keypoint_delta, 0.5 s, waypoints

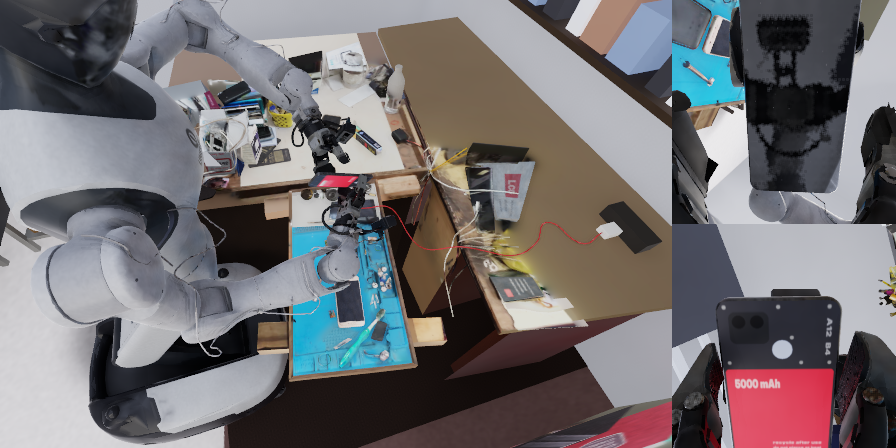R 55 703 617, 22 -16 96, -42 88 24, 80. L 3 680 639, 48 49 -73, 44 -85 -28, 99. Camera 927, 0 83 56, 100 0 0

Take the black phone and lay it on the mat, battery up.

R568464447440580540506563472 L495506504449502471502499505
